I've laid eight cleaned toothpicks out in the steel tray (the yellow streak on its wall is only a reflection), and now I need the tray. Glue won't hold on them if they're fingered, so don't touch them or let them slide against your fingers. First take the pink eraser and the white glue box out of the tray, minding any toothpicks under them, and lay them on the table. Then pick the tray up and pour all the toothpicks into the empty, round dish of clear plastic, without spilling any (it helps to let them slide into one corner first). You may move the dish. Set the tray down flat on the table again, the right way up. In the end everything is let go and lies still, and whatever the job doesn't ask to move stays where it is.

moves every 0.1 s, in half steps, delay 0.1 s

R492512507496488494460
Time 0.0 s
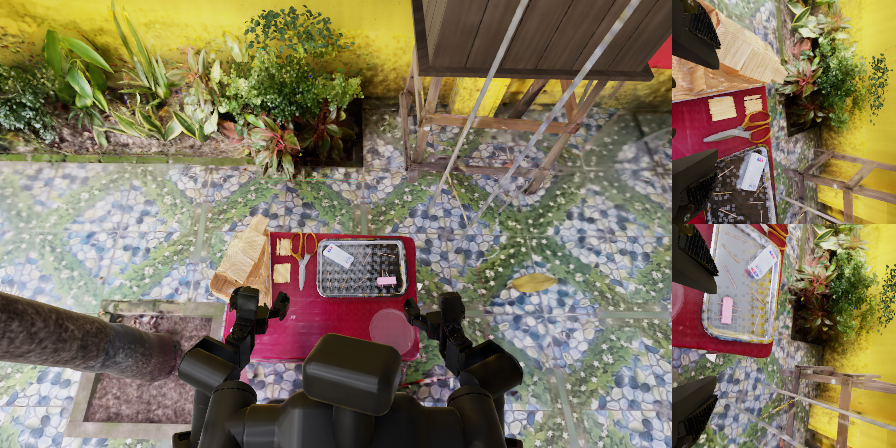C562 R566794347488560579599501514082e590780230 L453790351512557581599502484083e429781233

R486522515490476488460
R483530521487470485460
R481530524488468483472e589470582
R480534523486466482488e595456584
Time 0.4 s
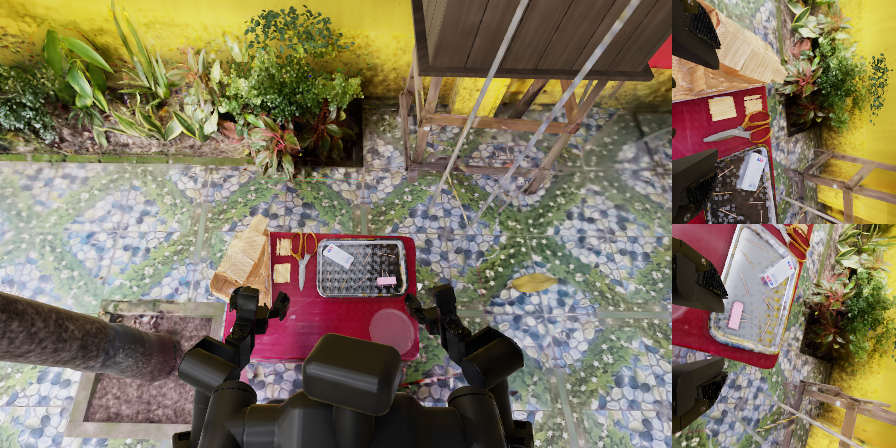C562 R563799350480566572595495531045e599778240 L453790351512557581599502484083e429781233

R485534526487468480500
R481534524486468482500
R479534521486466482500e566436592
R481534524486466482500e562426597
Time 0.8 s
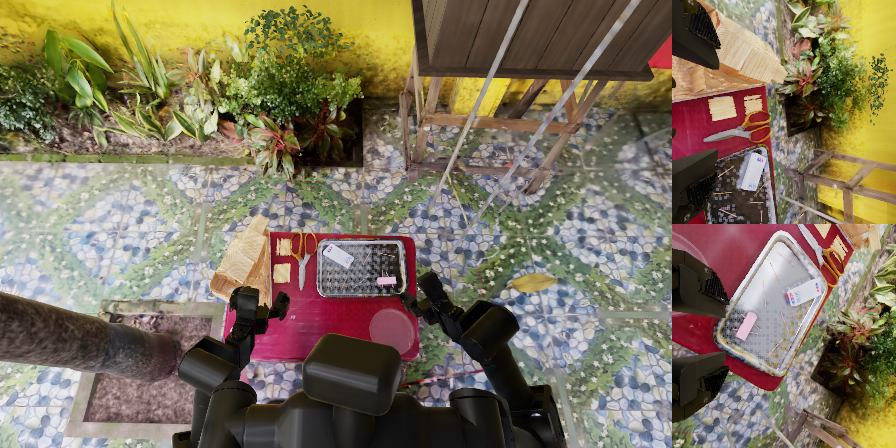C562 R558806354473575560584488553037e614769256 L453790351512557581599502484083e429781233

R484536523486468480500
R482536523487468480500
R480534522486466482500e514436589
R482534523486466482500e505436589
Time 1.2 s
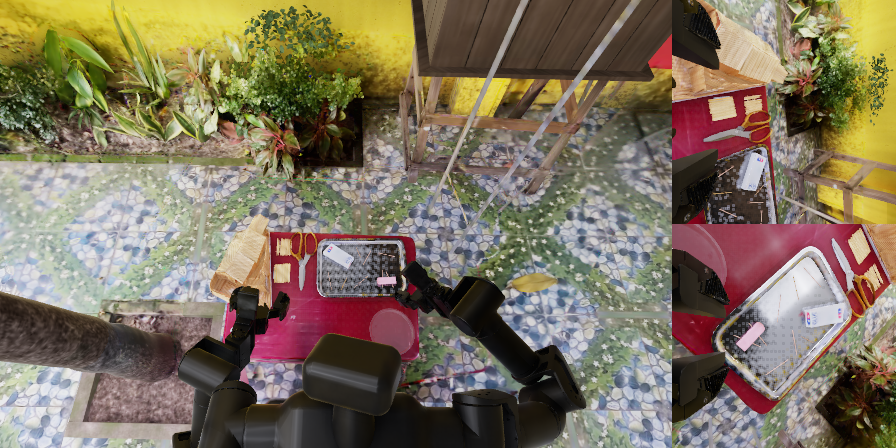C562 R554813358471584545567484573037e622757274 L453790351512557581599502484083e429781233

R486534524487466480500
R483534521487466480500
R482534523487466480500
R480534522486466482500
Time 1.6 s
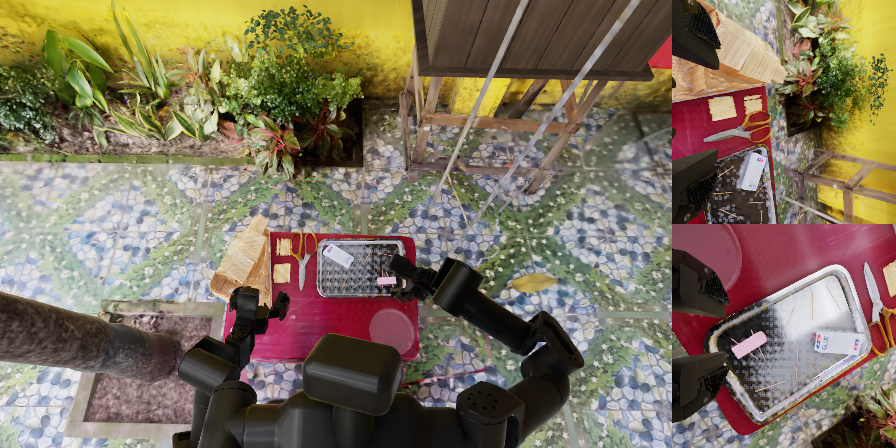C562 R550820362472591530545485588037e620747291 L453790351512557581599502484083e429781233

R484534523485468481500
R486536524487468480500
R486536524487468480500
R487540522487468480500
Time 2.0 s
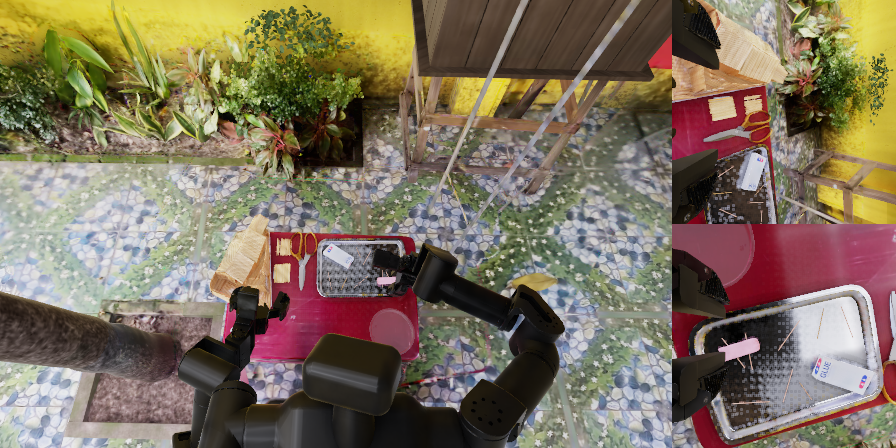C562 R546826366479597514521490597037e612741304 L453790351512557581599502484083e429781233

R488538525488470483500
R496526518493482488500
R499522515495490491500
R494524513496492494500
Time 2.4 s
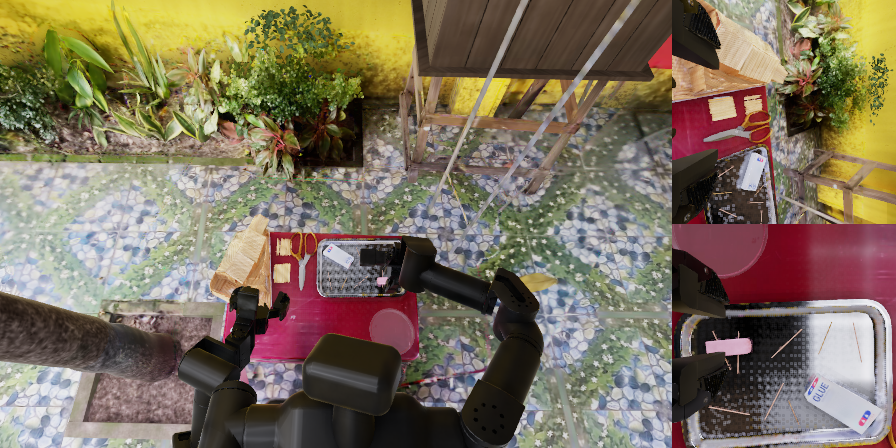C562 R543833370486599504503496600037e602738313 L453790351512557581599502484083e429781233

R492524512497492496500
R497518512497494496500
R497514510497494496500
R496512509
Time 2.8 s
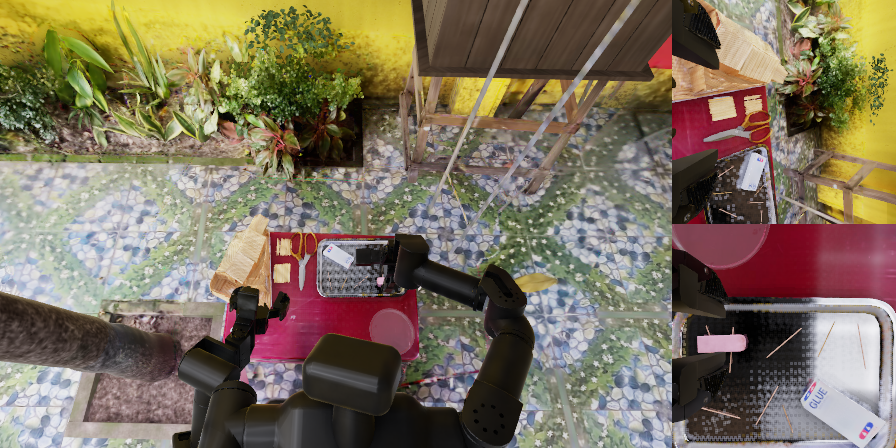C562 R542837372489599501498499600037e597739315 L453790351512557581599502484083e429781233

R496512507499496497500
R497512505
R496512505499496497500
R497510505
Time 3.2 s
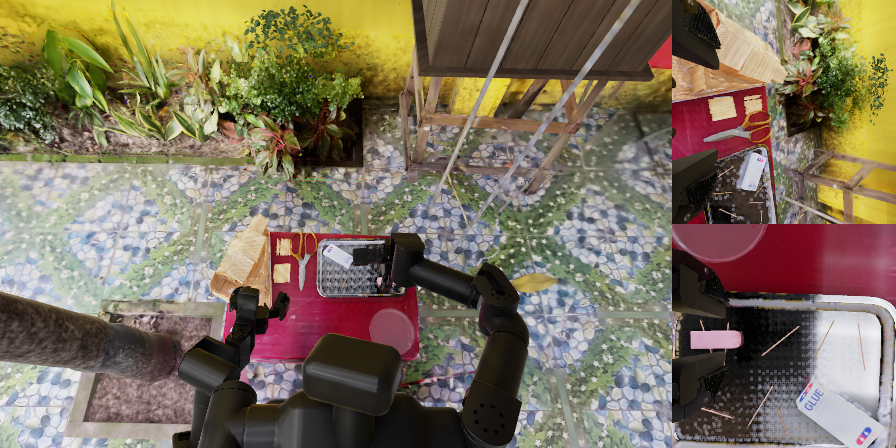C562 R541839373490600500496499600037e594739316 L453790351512557581599502484083e429781233

R497506501
hold
hold
hold
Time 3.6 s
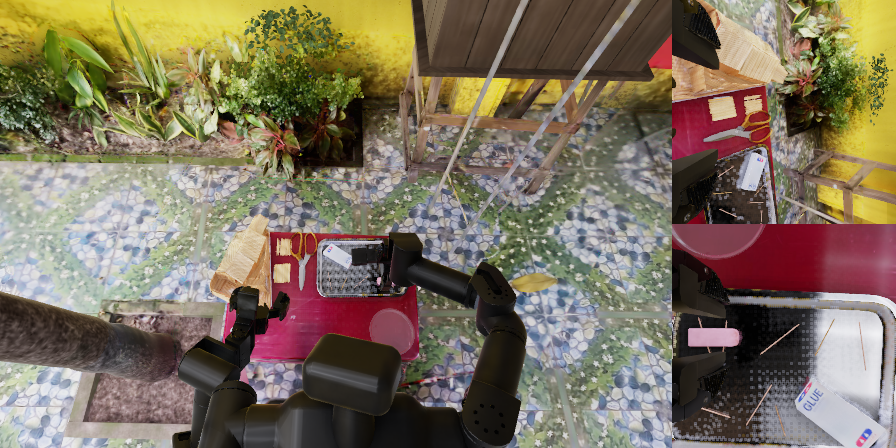C562 R540840374491600500495500600037e593739317 L453790351512557581599502484083e429781233

R500506500
R497510501
R495512502
R495508502
R495508502
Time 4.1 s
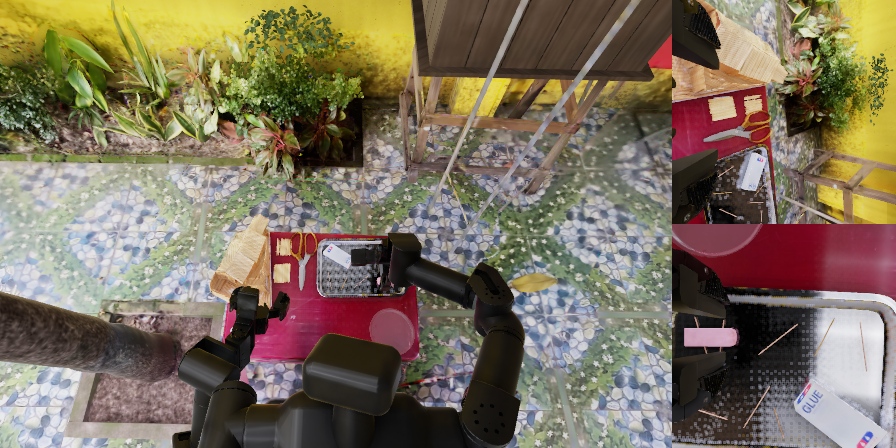C562 R540841374491600500495500600037e592740317 L453790351512557581599502484083e429781233

R495510502
R495512502
R497506501
R497506501
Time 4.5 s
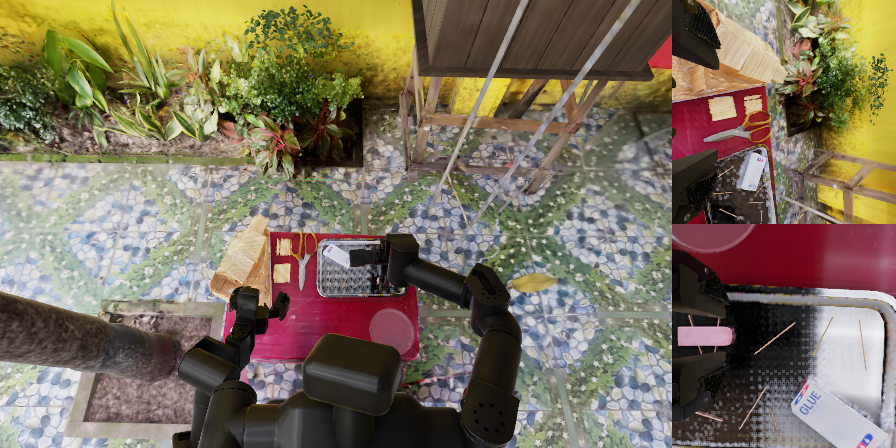C562 R539843374491600500495500600037e590741317 L453790351512557581599502484083e429781233

R495510502
R495512502
R497510501
R500510500
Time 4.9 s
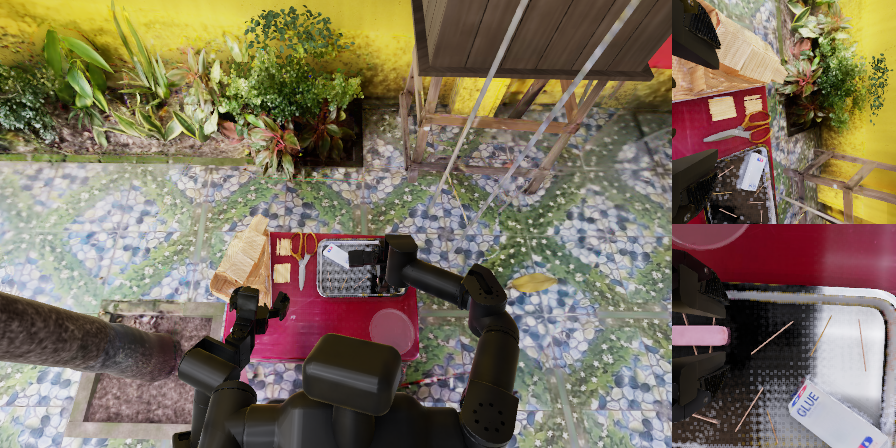C562 R538845374491600500495500600037e589742317 L453790351512557581599502484083e429781233

R498512499
R498512499
R500510500
R500510500
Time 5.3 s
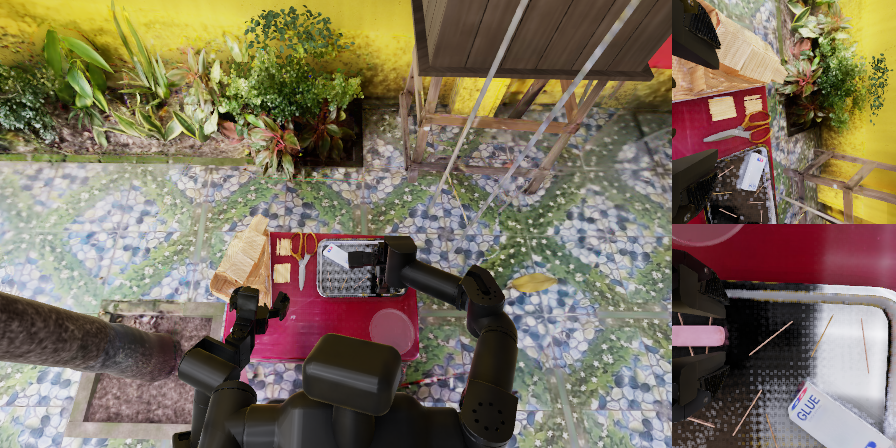C562 R538847374491600500495500600037e588743317 L453790351512557581599502484083e429781233

R499512502
R499512502
R500512500
R500512500
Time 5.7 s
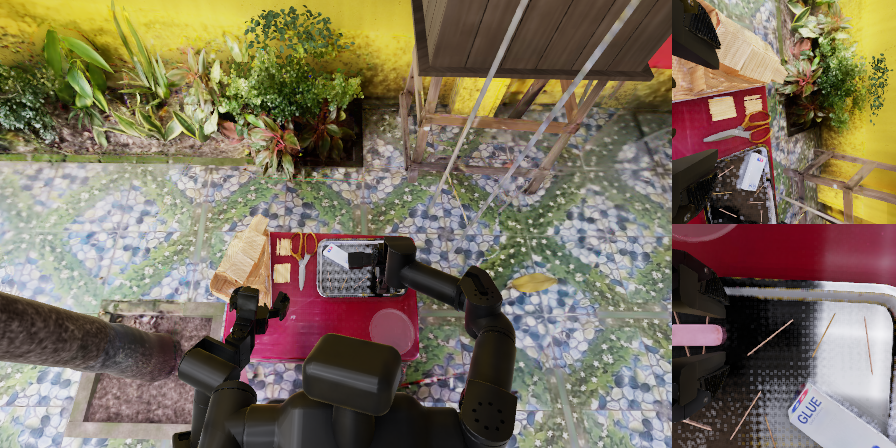C562 R538849375491600500495500600037e587744317 L453790351512557581599502484083e429781233

R498514499
R500500500
R500500500
hold
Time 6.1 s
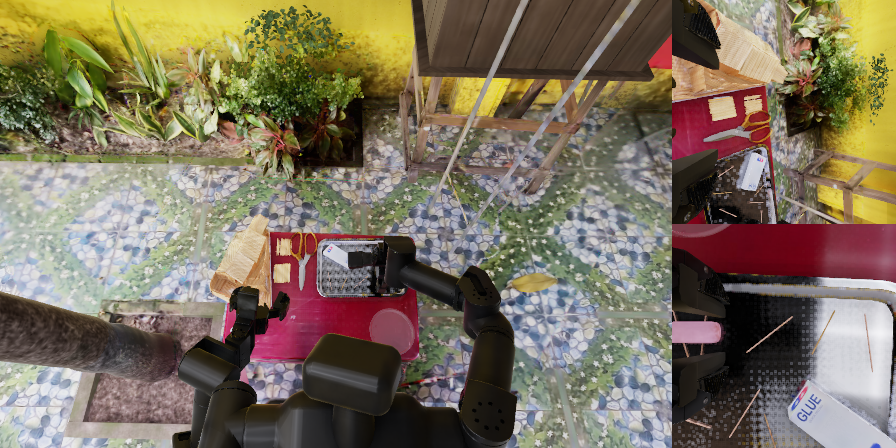C562 R538849375491600500495499600038e587745317 L453790351512557581599502484083e429781233

hold
hold
hold
R507496499
R514492498
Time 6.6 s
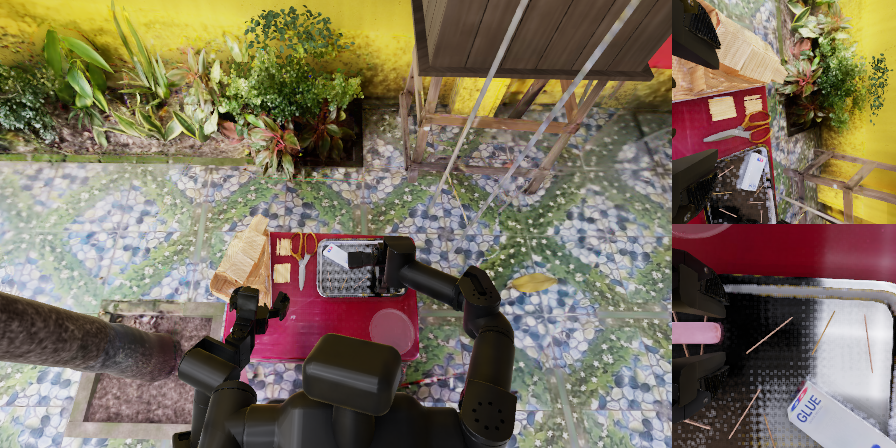C562 R538849375491600500495500600038e587744317 L453790351512557581599502484083e429781233

R516492499
R513494500
R509496500
R506498501500502500474
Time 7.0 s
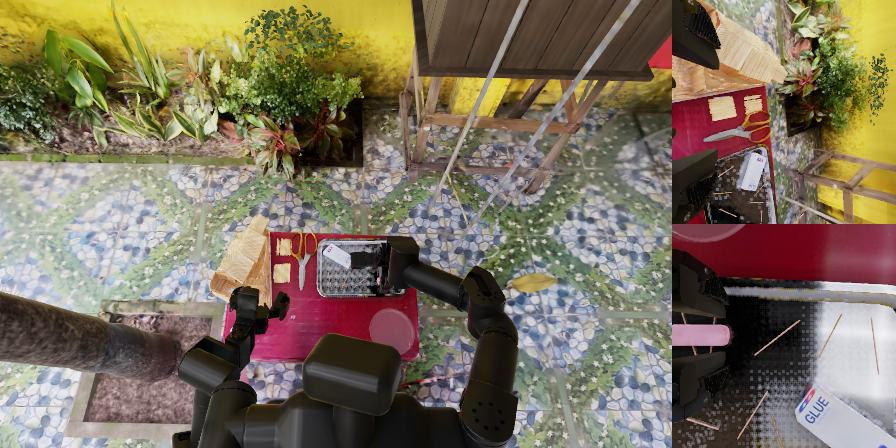C562 R540848375491600500495500600037e589744316 L453790351512557581599502484083e429781233

R502498501500502500474
R499498502500500500479
R499498502500500500490
R499498502500500500490
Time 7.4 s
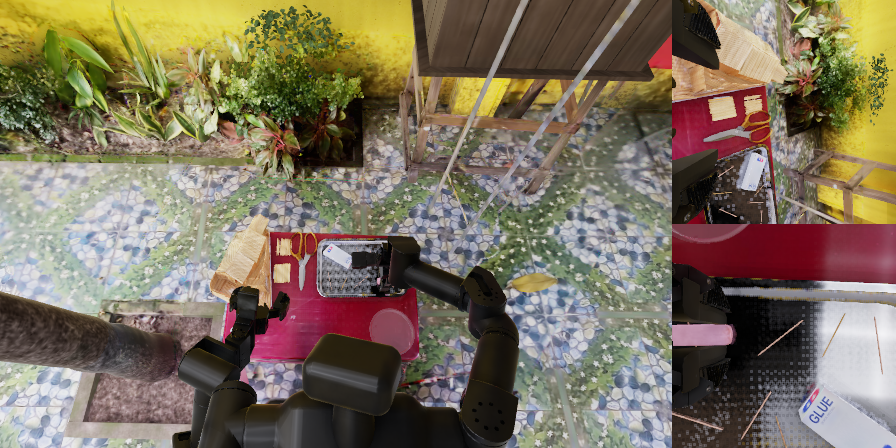C562 R541848375491600500495500600022e590743316 L453790351512557581599502484083e429781233

R499498502500500500490
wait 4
R500472500
R500444500
R485430481502504501490
R469434458502508501490
R453462441501508503490
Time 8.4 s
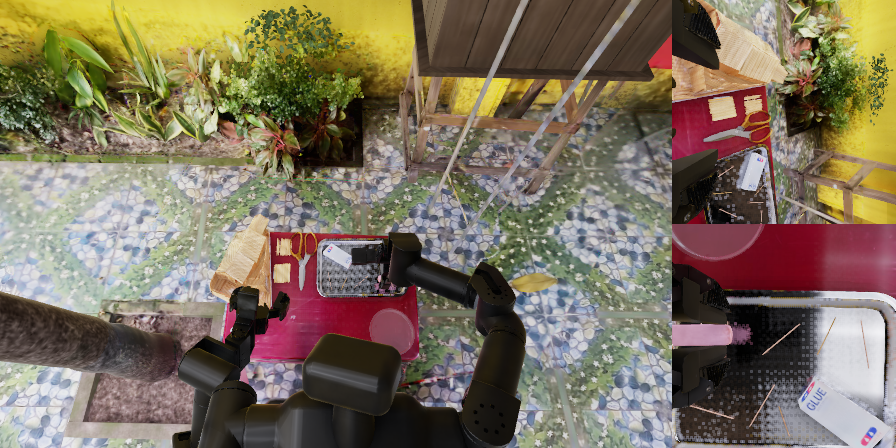C562 R540838372492600500498500600022e593740317 L453790351512557581599502484083e429781233

R453486441502510501490
R457502434500512500490
R466502452499506502490
R467500455499506502490
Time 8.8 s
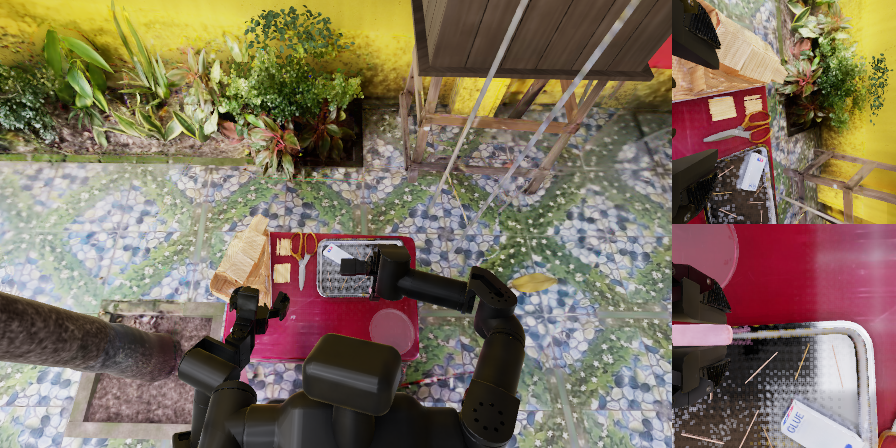C562 R531835361492600501505499600022e592742316 L453790351512557581599502484083e429781233

R465502449500510500490
R450504433497510501490
R467502455499506502490
R468500456499508502490
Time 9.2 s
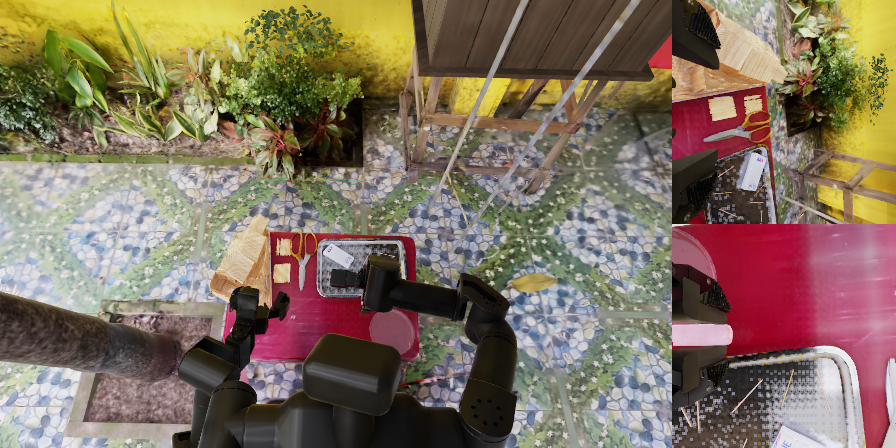C562 R525836351492600501512499599022e589748314 L453790351512557581599502484083e429781233

R467502448500512500490
R451504432498510504490
R471496468502508501490
R473498469503510499490
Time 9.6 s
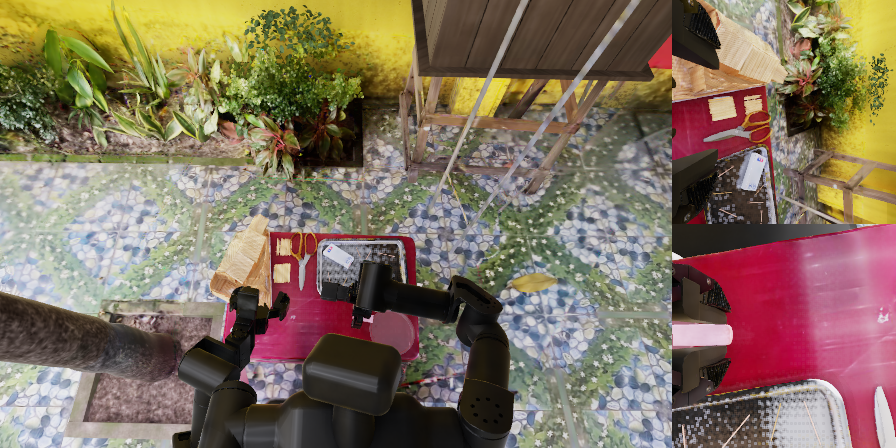C562 R518837340491600501518501598022e585751314 L453790351512557581599502484083e429781233

R466504456503512499490
R464506451502512501490
R479506470500508500490
R486522478498506499490e490500502
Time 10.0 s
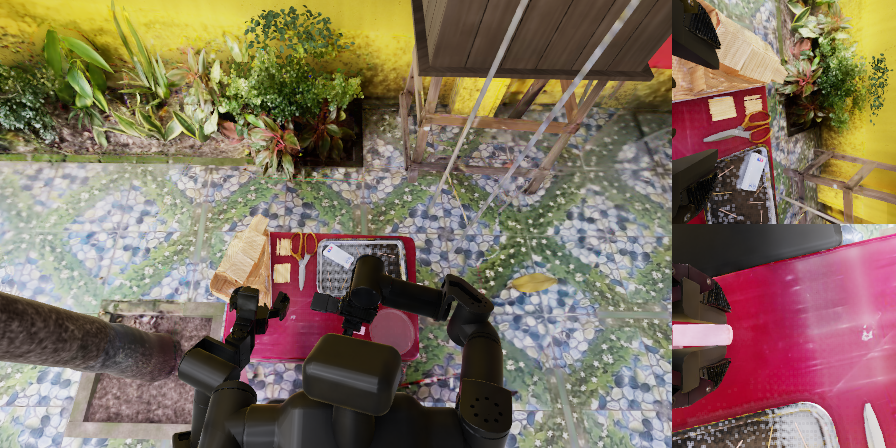C562 R511837331491600503525500597022e580752315 L453790351512557581599502484083e429781233

R486532482e492496503
R492534480501504498490
R496518489
R497520492e500484509
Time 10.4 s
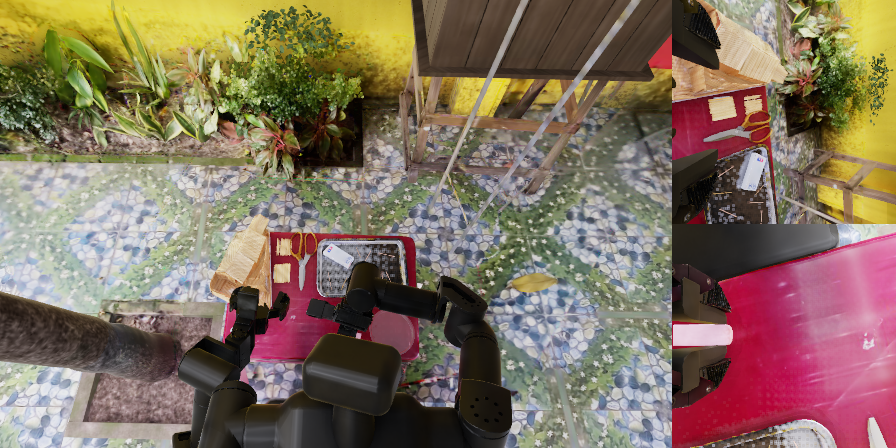C562 R509842328492600503528499596022e578752315 L453790351512557581599502484083e429781233

R498522499e501474516
R507522504
R505518503
R502514501
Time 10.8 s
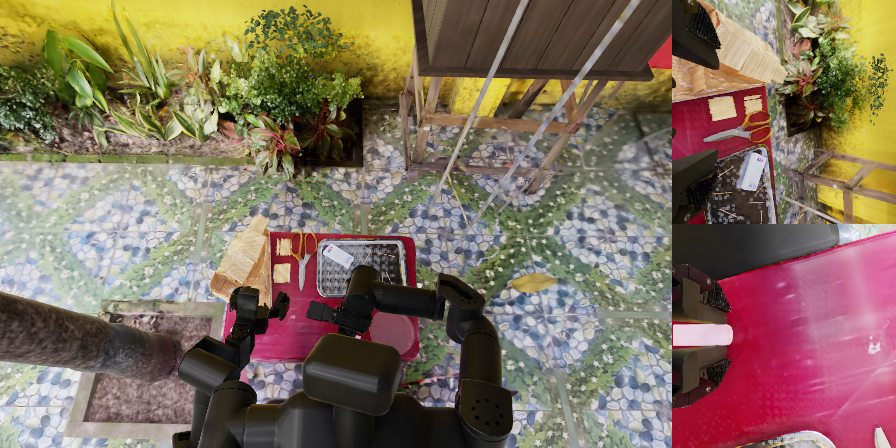C562 R508845327492600503528500596022e578750316 L453790351512557581599502484083e429781233

R500514500e497482510
R501516498e497480512
R505514504
R504510502
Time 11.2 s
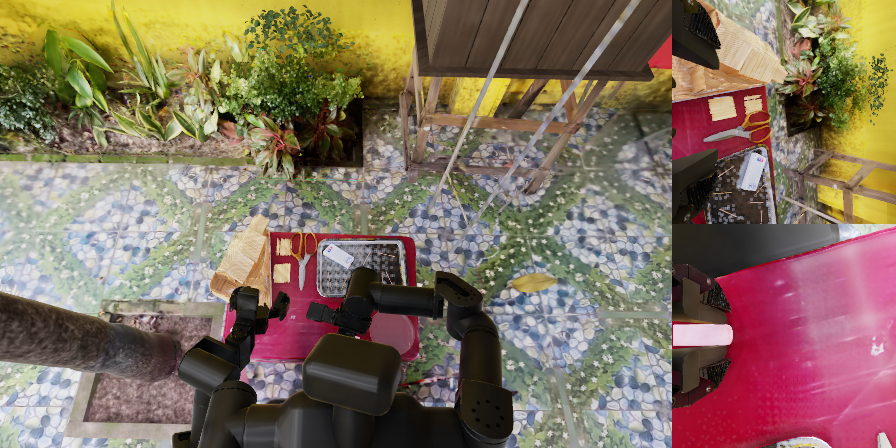C562 R508848327491600502528500596022e577748317 L453790351512557581599502484083e429781233

R500506500500500500514
R500502500500500500513
R500502500500500500510
hold
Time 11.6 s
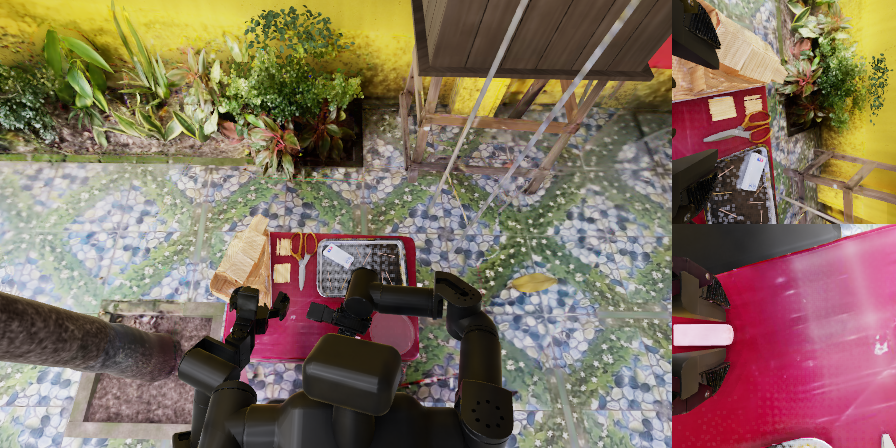C562 R508849327492600503528500596031e577748317 L453790351512557581599502484083e429781233

hold
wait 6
R500472500
R502444501
R500440536505502504530
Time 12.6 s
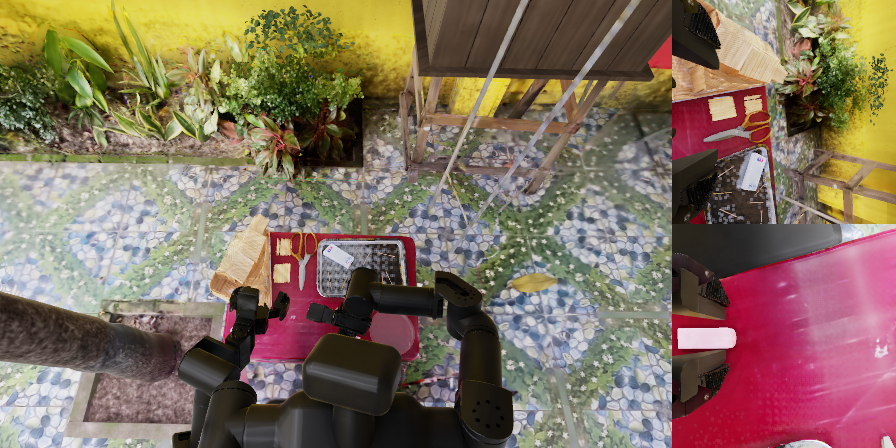C562 R508846326492600502528501596033e578747318 L453790351512557581599502484083e429781233

R500454563506506510530
R503462571506510510524e522456515
R502476572506510510510e516462512
R504490578507510508500
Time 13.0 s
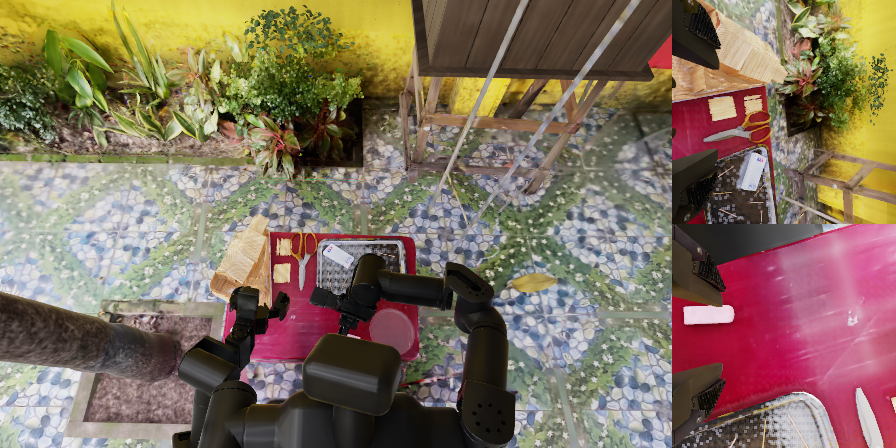C562 R508838337486599505532500595062e581741320 L453790351512557581599502484083e429781233

R509498578505510509500
R505496554504508506500
R507496555504508506500
R502496563505508509500
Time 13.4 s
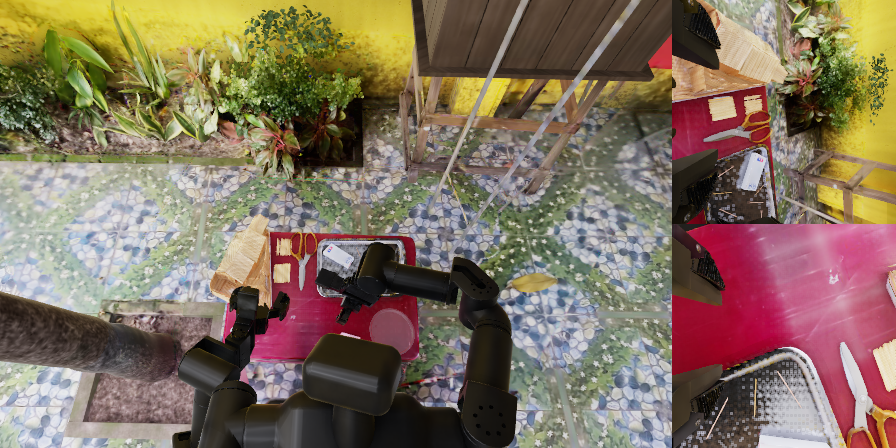C562 R508837349481598509537499593063e583738321 L453790351512557581599502484083e429781233

R507494581506512510500
R508496553504508506500
R508498553504508506500
R504498564505510509500
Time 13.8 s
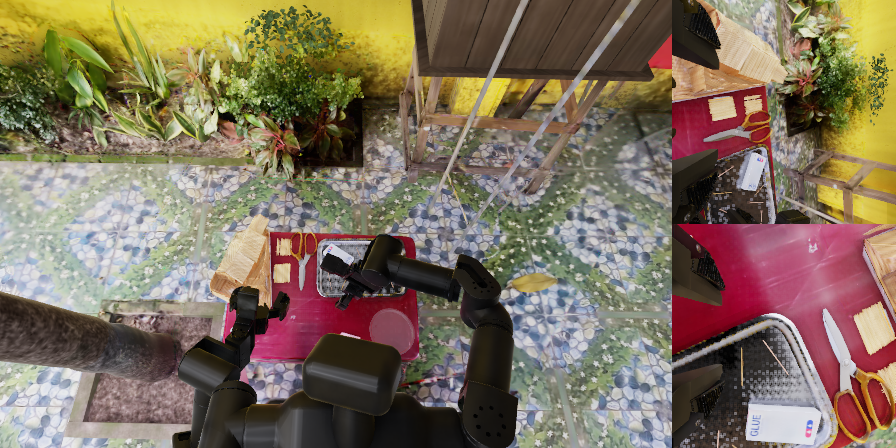C562 R508836361475596513543499590063e584737321 L453790351512557581599502484083e429781233

R507496581507512508500
R503496553504506506500
R501496552504506506500e492510498
R502496563505510509500e487514498
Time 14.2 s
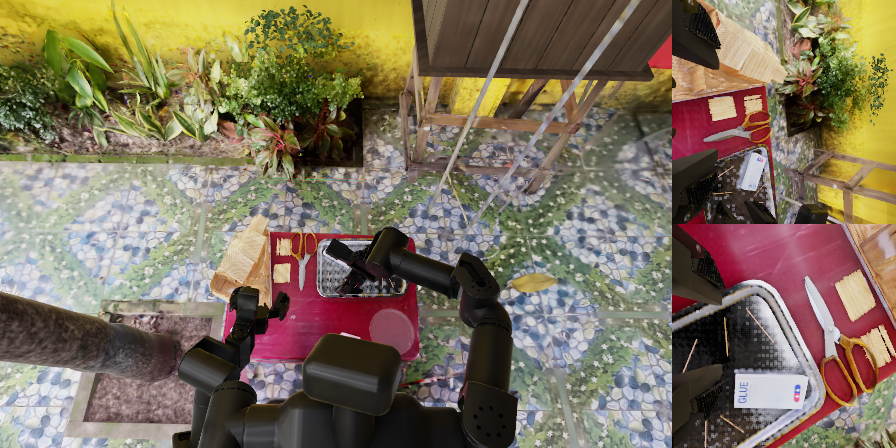C562 R509836374471594517547498588063e583736321 L453790351512557581599502484083e429781233

R501496570504512511500
R501498552504508506500
R502506541503506504500
R500510536502504505500
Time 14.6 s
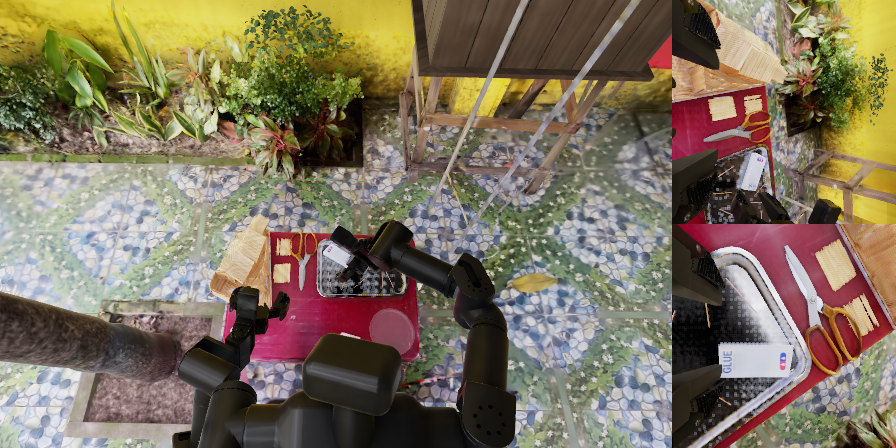C562 R509836385467592522552499585063e580738321 L453790351512557581599502484083e429781233

R505514531501504503500
R506514523501504503500
R502510519
R504510515501504503500
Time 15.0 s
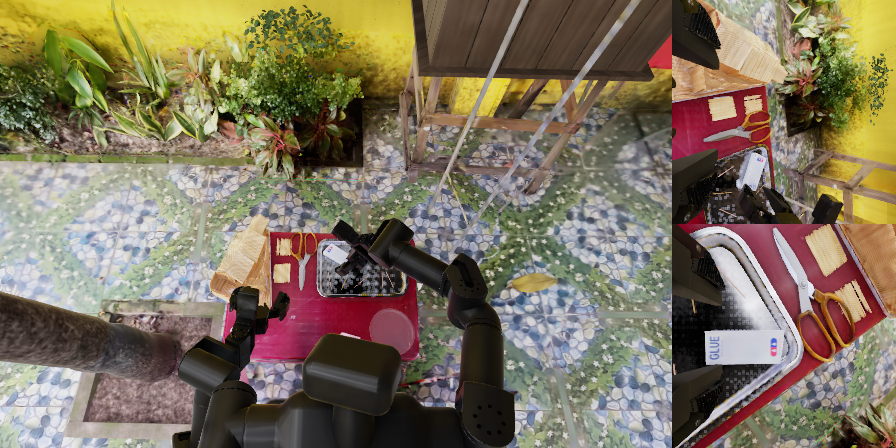C562 R509838390465591523554500584063e577739322 L453790351512557581599502484083e429781233

R500506513
R501506512
R500504513
R503506513502502501500
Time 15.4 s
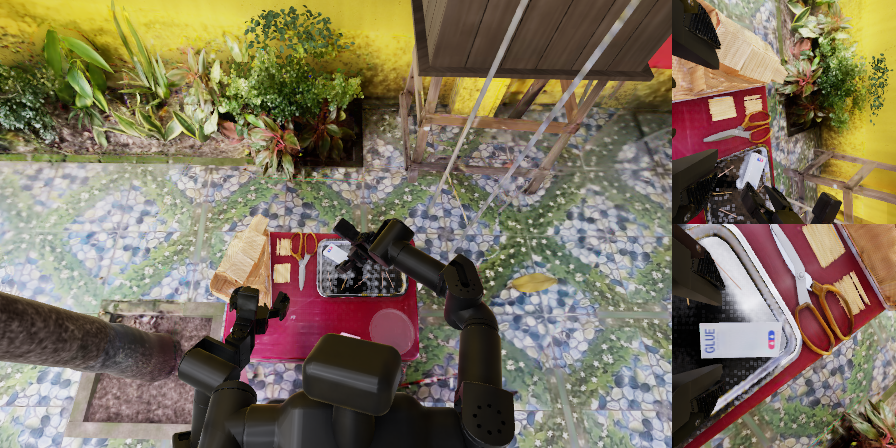C562 R509840393464590524555500583063e575740322 L453790351512557581599502484083e429781233

R504504511
R502502505
hold
hold
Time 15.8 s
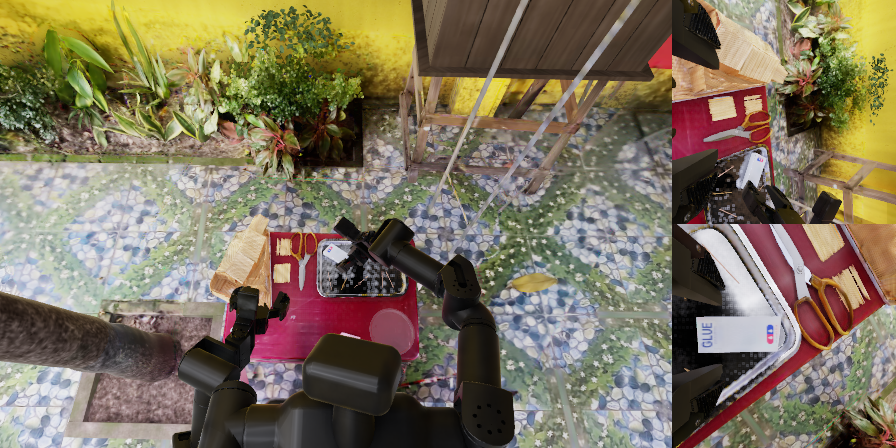C562 R509840394464590525556499583063e573741322 L453790351512557581599502484083e429781233

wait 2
R496510505
R493520505500498500500
R493524501500496500500
R499516502
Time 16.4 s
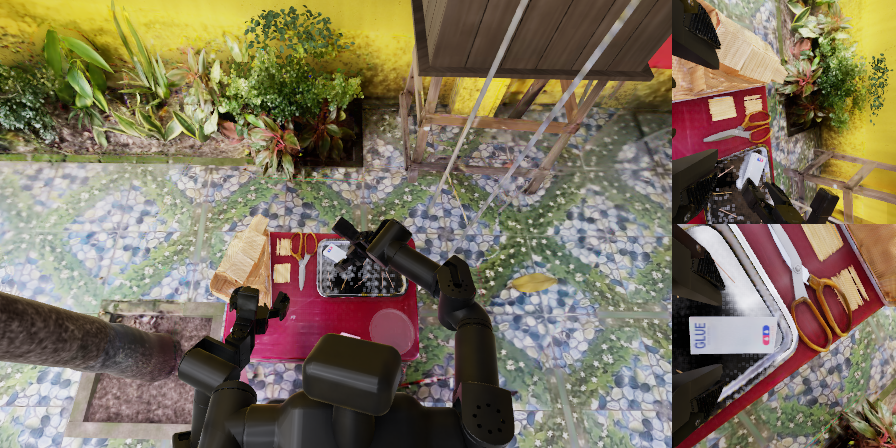C562 R508842395463590525555499584063e571741321 L453790351512557581599502484083e429781233

R501514503
R499514502
R498516499
R500514500
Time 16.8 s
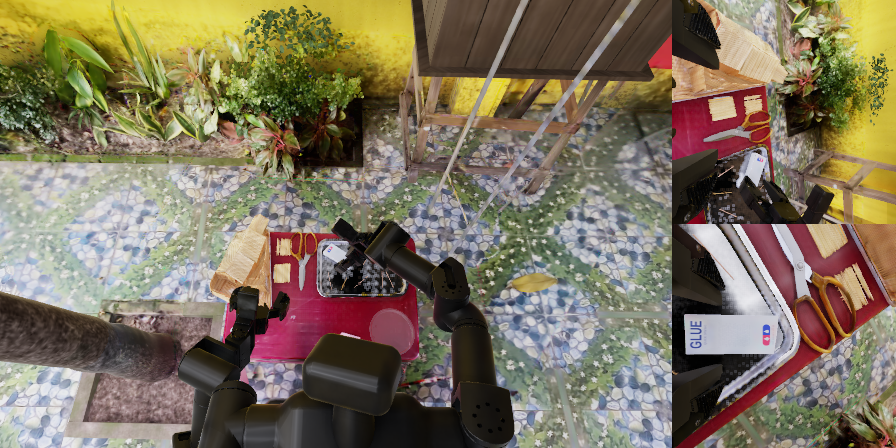C562 R507845396463590525554499584063e569743321 L453790351512557581599502484083e429781233

R500514500
R500512500
R499506497498500499463
R501502498500500500463
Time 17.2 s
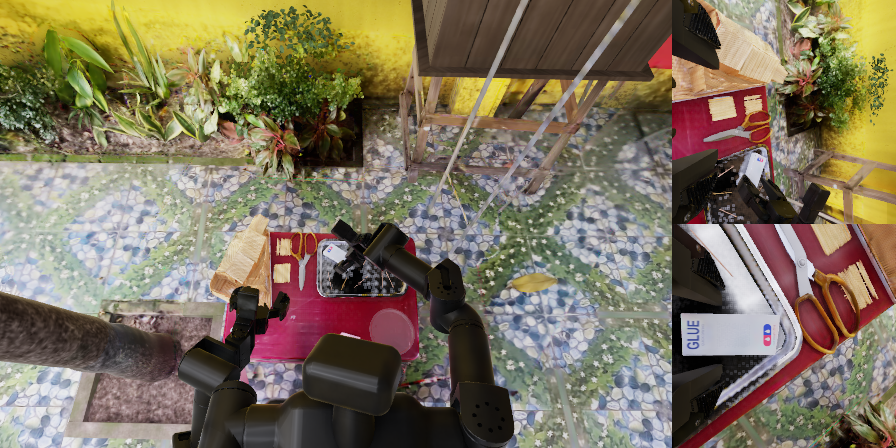C562 R507847396463590524554499584061e567744321 L453790351512557581599502484083e429781233

R502502501500500500469
R502502501500500500486
R503502499500500500490
R503502499500500500490
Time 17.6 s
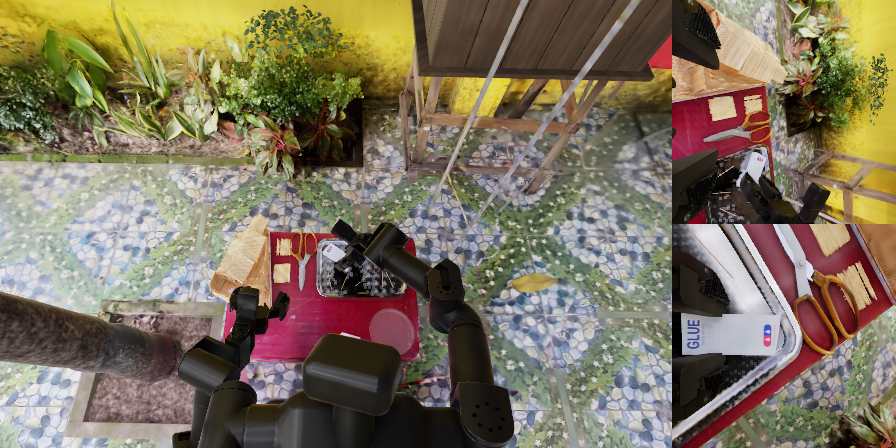C562 R507847396463590524554500584037e566744321 L453790351512557581599502484083e429781233

R503502499498500499490
hold
hold
hold
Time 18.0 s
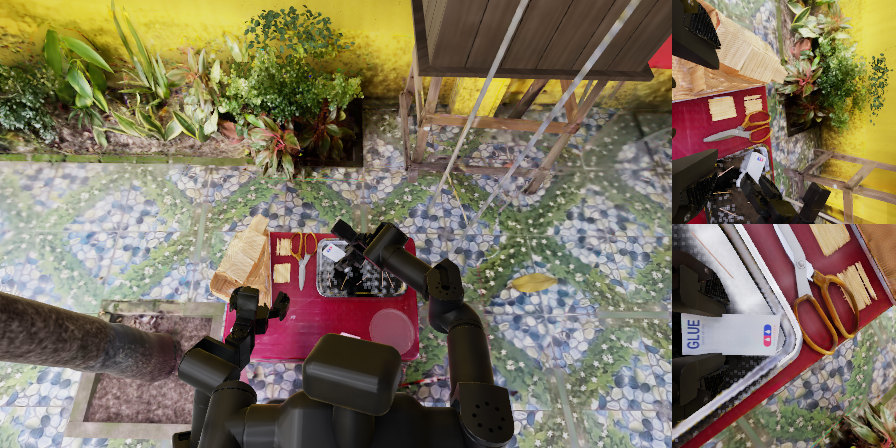C562 R507847396463590524554500584037e566744321 L453790351512557581599502484083e429781233

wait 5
R503476499
R503452499
R494430486502504501490
R482424469503508504490
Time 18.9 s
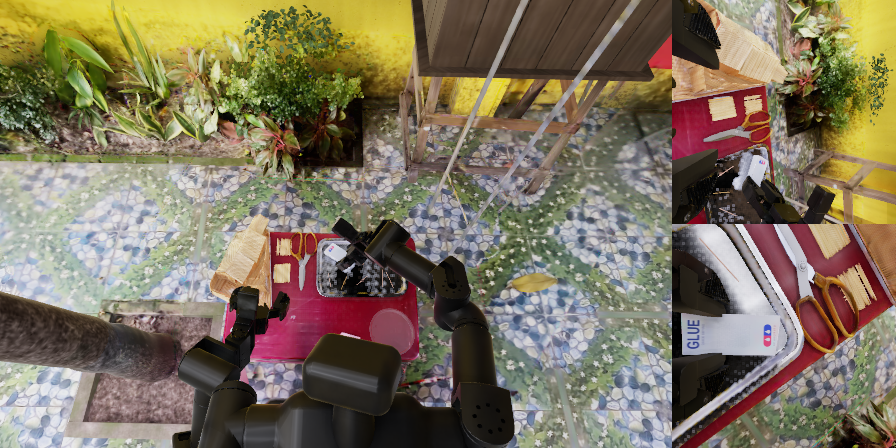C562 R508842395465590524555499583037e570742321 L453790351512557581599502484083e429781233

R472450444500512504490
R467474435501514503490
R470492425499514502490
R472496426498514504490e526550470
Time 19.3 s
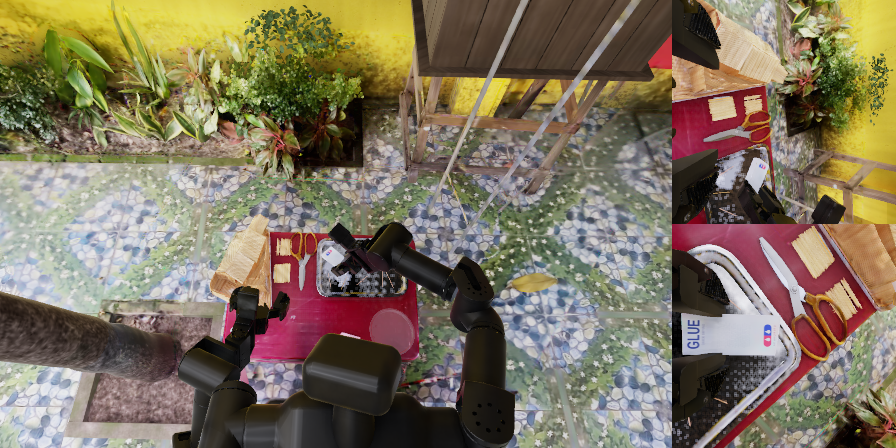C562 R505835384468590529564498577037e580742320 L453790351512557581599502484083e429781233

R473496429498516504490e519556465
R471498428498516504490
R472496430500516504490
R476498430498518504490
